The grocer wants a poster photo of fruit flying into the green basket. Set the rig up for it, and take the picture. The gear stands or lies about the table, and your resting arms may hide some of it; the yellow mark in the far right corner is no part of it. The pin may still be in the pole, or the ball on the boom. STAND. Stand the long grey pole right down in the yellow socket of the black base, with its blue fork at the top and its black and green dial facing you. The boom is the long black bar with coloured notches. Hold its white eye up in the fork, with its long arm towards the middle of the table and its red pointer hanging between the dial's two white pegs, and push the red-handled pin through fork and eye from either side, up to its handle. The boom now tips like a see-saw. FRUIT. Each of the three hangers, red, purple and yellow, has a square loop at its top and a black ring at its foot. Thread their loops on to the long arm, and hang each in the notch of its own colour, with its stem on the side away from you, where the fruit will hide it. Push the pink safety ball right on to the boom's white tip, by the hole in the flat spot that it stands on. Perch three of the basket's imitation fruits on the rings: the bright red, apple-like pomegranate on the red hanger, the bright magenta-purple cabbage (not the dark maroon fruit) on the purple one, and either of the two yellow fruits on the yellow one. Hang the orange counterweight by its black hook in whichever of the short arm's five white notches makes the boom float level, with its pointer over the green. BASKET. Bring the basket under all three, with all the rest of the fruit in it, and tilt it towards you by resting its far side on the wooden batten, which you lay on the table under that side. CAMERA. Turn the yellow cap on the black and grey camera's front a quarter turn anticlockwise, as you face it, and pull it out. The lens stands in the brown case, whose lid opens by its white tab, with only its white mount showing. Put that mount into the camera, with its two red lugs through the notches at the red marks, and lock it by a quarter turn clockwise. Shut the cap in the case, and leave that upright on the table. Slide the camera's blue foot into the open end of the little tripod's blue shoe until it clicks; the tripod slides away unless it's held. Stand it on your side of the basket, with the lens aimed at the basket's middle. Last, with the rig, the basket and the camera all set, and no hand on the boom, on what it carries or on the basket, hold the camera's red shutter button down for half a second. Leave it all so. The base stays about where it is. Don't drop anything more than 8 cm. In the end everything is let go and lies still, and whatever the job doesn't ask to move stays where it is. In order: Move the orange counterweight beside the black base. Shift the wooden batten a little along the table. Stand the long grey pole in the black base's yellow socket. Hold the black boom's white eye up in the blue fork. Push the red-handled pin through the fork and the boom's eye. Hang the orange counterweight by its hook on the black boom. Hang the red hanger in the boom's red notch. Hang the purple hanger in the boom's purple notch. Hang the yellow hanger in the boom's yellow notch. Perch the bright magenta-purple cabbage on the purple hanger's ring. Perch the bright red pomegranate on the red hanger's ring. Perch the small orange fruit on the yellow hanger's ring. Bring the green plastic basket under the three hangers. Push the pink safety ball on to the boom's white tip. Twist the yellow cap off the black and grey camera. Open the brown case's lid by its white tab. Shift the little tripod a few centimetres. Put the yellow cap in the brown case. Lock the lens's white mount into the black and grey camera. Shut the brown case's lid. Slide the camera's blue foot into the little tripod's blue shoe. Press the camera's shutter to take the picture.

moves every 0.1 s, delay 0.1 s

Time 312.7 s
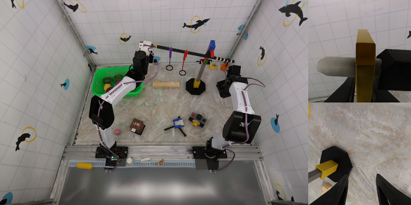C560 R604693382512592538525534409036 L484642428508500600599515492013

hold
hold
hold
hold
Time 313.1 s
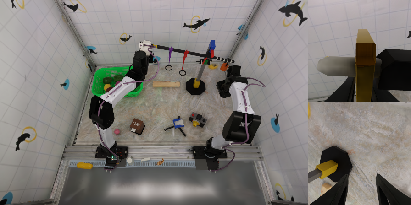C560 R604693382512592538525534409036 L484642428508500600599515492013

hold
hold
hold
hold
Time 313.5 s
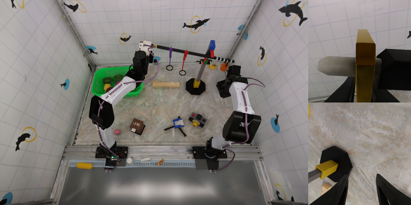C560 R604693382512592538525534409036 L484642428508500600599515492013

hold
hold
hold
hold
hold
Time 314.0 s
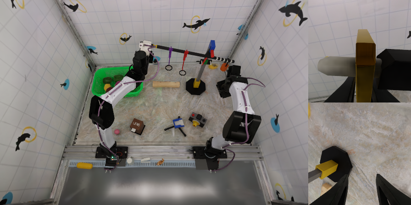C560 R604693382512592538525534409036 L484642428508500600599515492013

hold
hold
hold
hold
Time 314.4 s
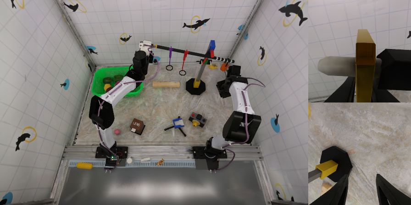C560 R604693382512592538525534409036 L484642428508500600599515492013

L502500499
L503500499
L504499499
L506500499
L506501499
L506503500
L505506501
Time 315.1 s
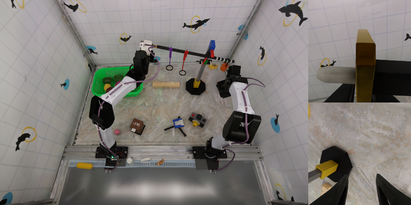C560 R604693382512592538525534409036 L486640427509498600599514491013

L505507501
L505508501
L505508501
L504508501
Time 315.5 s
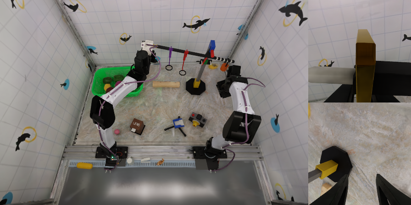C560 R604693382512592538525534409036 L488640427510498600599514491013

L502507501
L500507501
L499507501
L498507502
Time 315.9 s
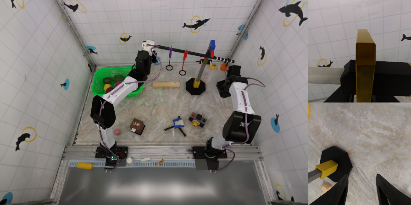C560 R604693382512592538525534409036 L489641427510498600599514491013

L498507502
L499507501
L500505501
L500503500
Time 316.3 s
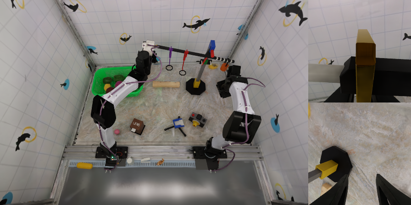C560 R604693382512592538525534409036 L488642428508499600599514492013

L500502500
hold
hold
hold
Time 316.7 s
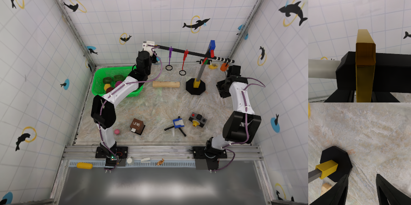C560 R604693382512592538525534409036 L488642428508500600599515492013

hold
hold
hold
hold
hold
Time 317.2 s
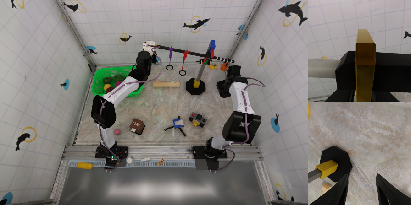C560 R604693382512592538525534409036 L488642428508500600599515492013

hold
hold
hold
hold
hold
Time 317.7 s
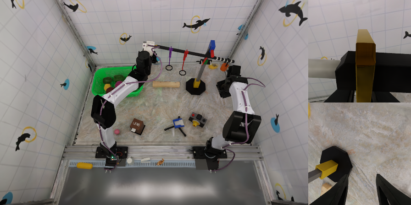C560 R604693382512592538525534409036 L488642428508500600599515492013

hold
hold
hold
hold
hold
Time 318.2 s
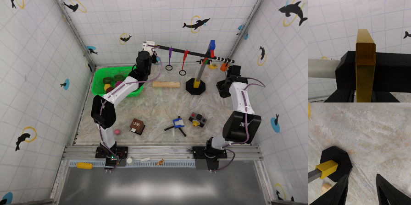C560 R604693382512592538525534409036 L488642428508500600599515492013

hold
hold
hold
hold
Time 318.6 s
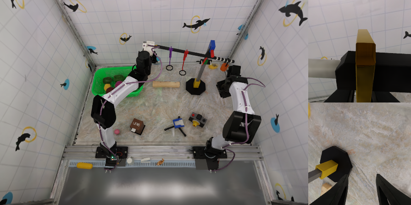C560 R604693382512592538525534409036 L488642428508500600599515492013

hold
L505500500500501499490
L509500499
L512501499500501497490
L514504499499501496490
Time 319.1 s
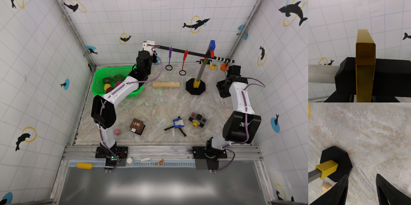C560 R604693382512592538525534409036 L490641427509499600599514491013

L513507499499500495490
L511506500499499494490
L510505500499499493490
L510503500499499493490
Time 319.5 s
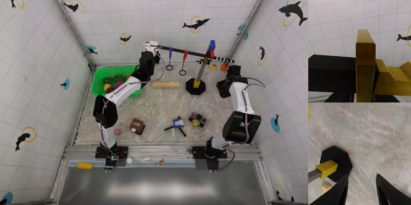C560 R604693382512592538525534409036 L494642427510499599599510490013

L509503500499499493490
L509504499499498493490
L508505499498498494490
L507505499498498494490
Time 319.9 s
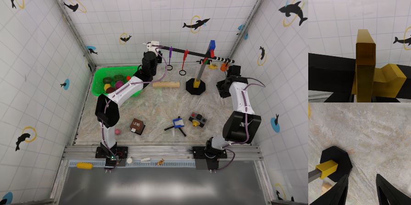C560 R604693382512592538525534409036 L497642427510499600599504490013

L503506500498498495490
L501508501498498497490
L500511501498498498490
L500513501
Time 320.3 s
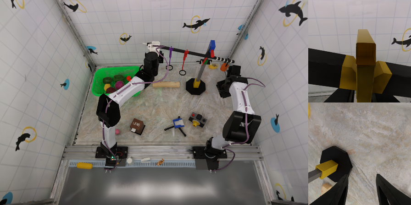C560 R604693382512592538525534409036 L499643426509499600600500491013

L500513501
L501513501
L501512501
L501512501499499500490
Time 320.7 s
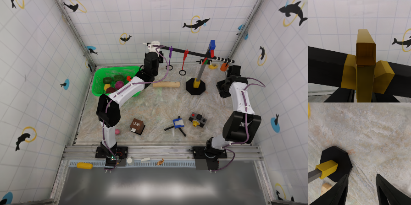C560 R604693382512592538525534409036 L498643426509499600600499491013

L501512501
L501511501
L501511501
L500509501
L500505500
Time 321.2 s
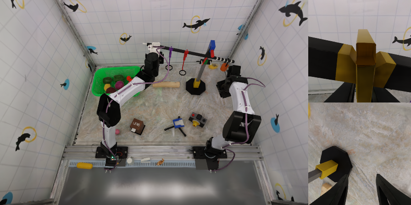C560 R604693382512592538525534409036 L499645426508500600600499492013

hold
L499498500
L499498500
hold
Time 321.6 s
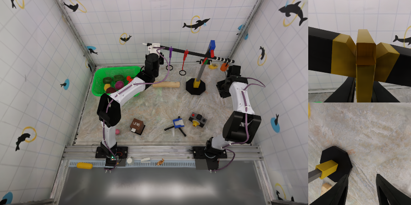C560 R604693382512592538525534409036 L499646427508500600600499492013

hold
hold
hold
hold
hold
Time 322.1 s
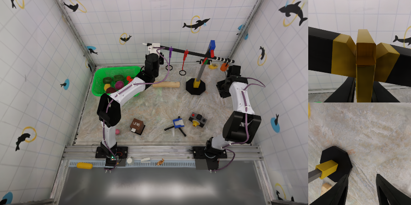C560 R604693382512592538525534409036 L499646427508500600600499492013

hold
hold
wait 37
L500500499500500500525
L500500499500500500525
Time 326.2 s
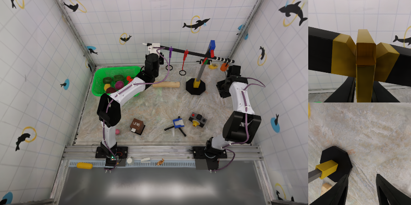C560 R604693382512592538525534409036 L499646427508500600600499492015

L500500499500500500519
hold
hold
hold
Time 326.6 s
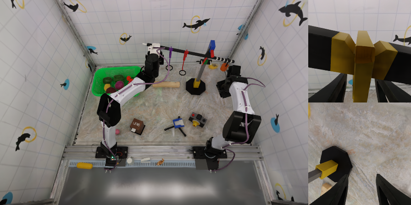C560 R604693382512592538525534409036 L499646427508500600600499492036

L500497498
L499496497
L499496493
L499496489
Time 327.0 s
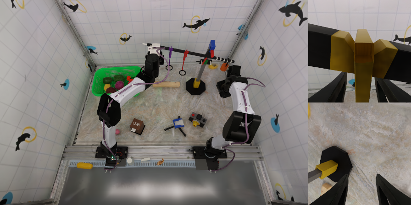C560 R604693382512592538525534409036 L499647427508501600600500492036

L498494481
L498488474503500498500
L496483466503500497500
L493479462504499495500
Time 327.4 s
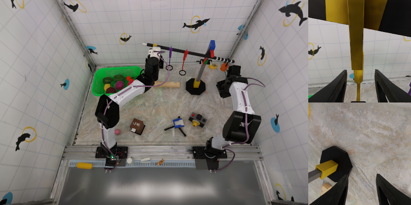C560 R604693382512592538525534409036 L499651422509505599600502491036

L485479461501497493500
L479481461498495491500
L467487468493493490500
L458496475487491490500
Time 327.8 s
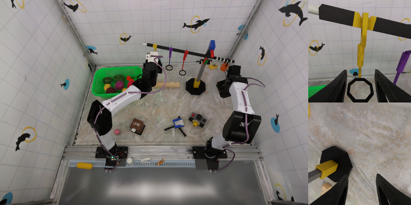C560 R604693382512592538525534409036 L496648410509506599600498491036

L463504484487492492500
L460513491484492495500
L454519497482492496500
L453519499482492497500
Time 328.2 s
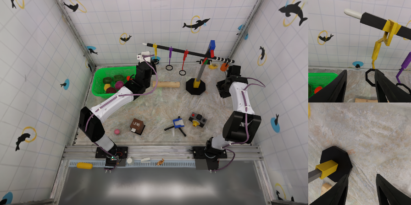C560 R604693382512592538525534409036 L484648405503520598599490499036

L455515499482495496500
L459511499483497496500
L459509500483498495500
L461513501483499496500
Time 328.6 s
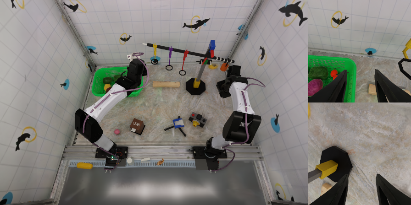C560 R604693382512592538525534409036 L471655406498536593599489507036

L464516501483501497500
L467519502483502497500
L478513501488502498500
L480516503487503498500
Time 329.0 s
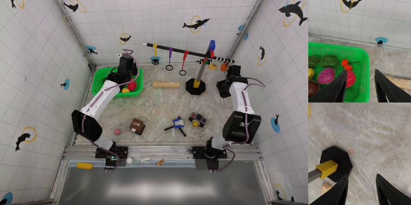C560 R604693382512592538525534409036 L458661407496552586599489511036

L480522506486503498500
L474527510483503498500
L480524510486503500500
L483530509485504500500
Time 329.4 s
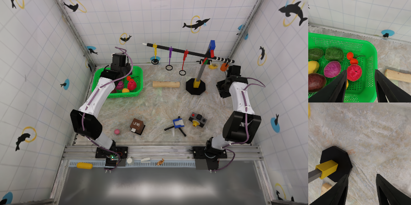C560 R604693382512592538525534409036 L450666408498562578598486513036

L483532507484505500500
L478535510483505500500
L480527509486504500500
L482530507485504500500
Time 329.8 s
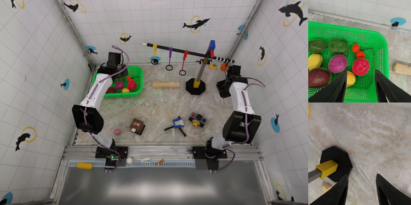C560 R604693382512592538525534409036 L442675410499573569598487515036

L484532506484504499500
L480536508482503499500
L475542506480501499500
L477544503479501499500
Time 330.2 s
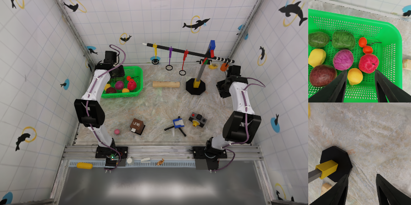C560 R604693382512592538525534409036 L436683413501582558598488516036

L481540500480501499500
L488529498485502500500
L490525497486502500500
L491522496487502500500
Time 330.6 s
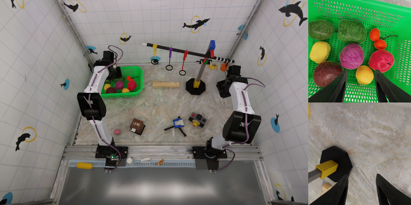C560 R604693382512592538525534409036 L430693414501590543597490520036

L490522498488501500500
L490523497488500500500
L491522496489500500500
L494518497491501500500
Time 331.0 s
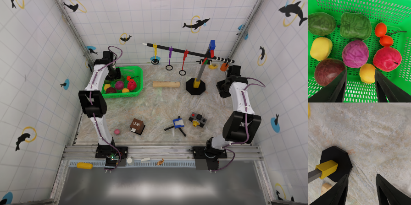C560 R604693382512592538525534409036 L428696414500593537597491521036

L494516497491501500500
L493516498491501500500
L492517498491501501500
L492518496491500501500
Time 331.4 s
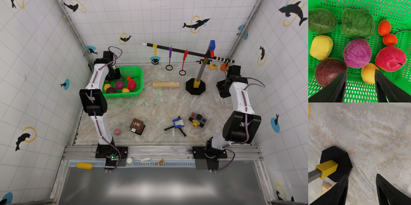C560 R604693382512592538525534409036 L427698415500594533597492522036

L494515496492501501500
L495512497494501500500
L495510498495501500500
L495510497495501500500
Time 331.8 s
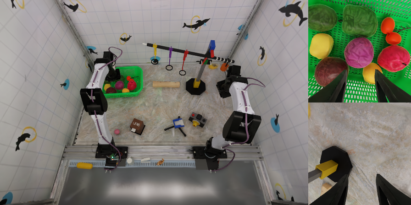C560 R604693382512592538525534409036 L426700414500595531597493523036

L496510497495501501500
L497509498496501501500
L498506498497501500500
L499502499
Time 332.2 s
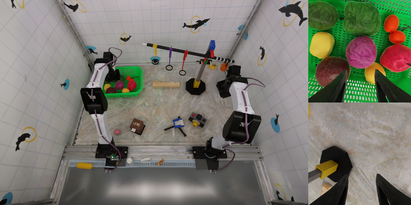C560 R604693382512592538525534409036 L426702414500596528597494523036

hold
hold
hold
hold
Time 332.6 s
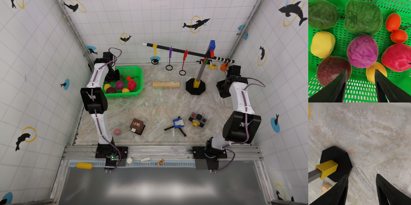C560 R604693382512592538525534409036 L425702414500596527597494522036

hold
hold
hold
hold
hold
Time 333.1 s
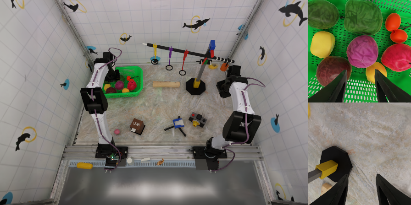C560 R604693382512592538525534409036 L425702414500596527597494522036

hold
hold
hold
hold
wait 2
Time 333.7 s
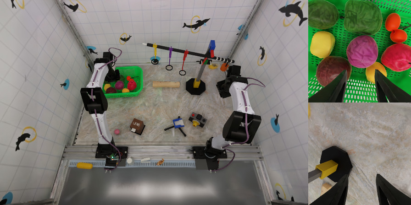C560 R604693382512592538525534409036 L425702414500596527597494522036

hold
hold
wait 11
L503503499500508502540
L505504498500516505540
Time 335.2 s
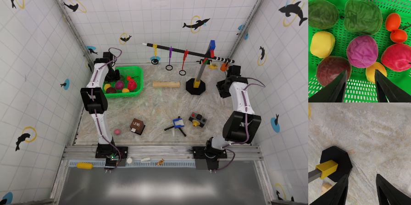C560 R604693382512592538525534409036 L425702414500596527597494522056

L506513499500519506532
L504522501500518505512
L504529506500514504506
L504530510502510503500
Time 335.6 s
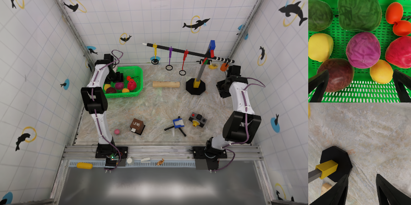C560 R604693382512592538525534409036 L425706413500597525600498509087

L503527511502507502500
L503527509502505501500
L503522510502503501500
L503520509502503501500
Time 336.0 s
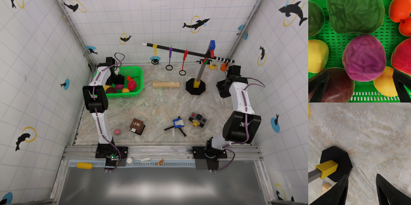C560 R604693382512592538525534409036 L425714415500597525600499504087

L503518508
L503516505
L503515504
L503514503
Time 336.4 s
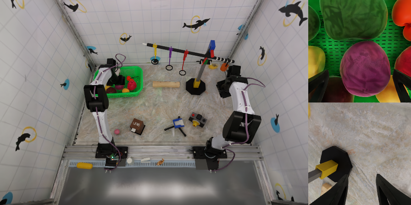C560 R604693382512592538525534409036 L425718417500597526600499503087

L503514503
L503514502
L503513501
L503511500
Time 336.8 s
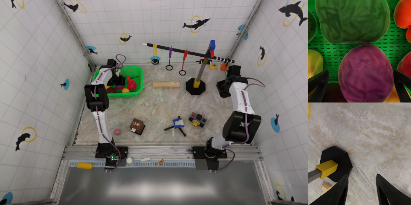C560 R604693382512592538525534409036 L425721418500596526600499503087

L503509499
L503507499
L503507499
L503506499
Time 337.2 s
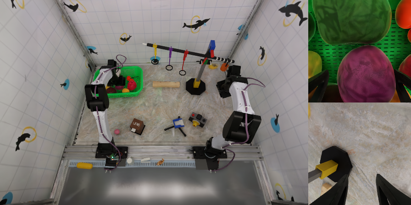C560 R604693382512592538525534409036 L425722418500596526600499503087

L503506499
L503506499
L503504499
L502502500
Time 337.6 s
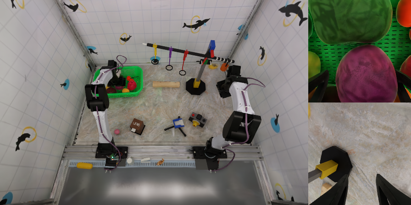C560 R604693382512592538525534409036 L425723418500596526600499502087

hold
hold
L500500499500499500495
L500500499500499500495
